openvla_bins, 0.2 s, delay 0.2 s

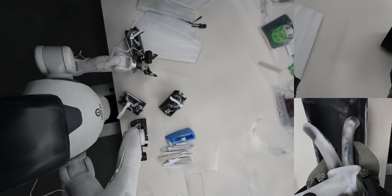R -60 282 838, 1 37 93, -99 12 -3, 14. L 70 -209 821, 96 2 27, 0 100 -6, 120. Camera 1036, 1 -3 -100

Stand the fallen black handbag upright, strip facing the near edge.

129 128 128 129 128 128 113 128 128 128 128 128 128 255
